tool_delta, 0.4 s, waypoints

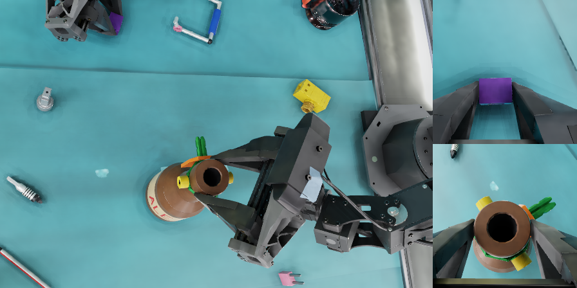R 209 533 94, -65 70 29, 42 1 91, 43. L 110 682 349, 68 70 -19, -26 0 -96, 25. Camera 696, 36 90 23, 93 -37 0

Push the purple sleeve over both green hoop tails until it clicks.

R500500500500500500457 L553515491487503513475
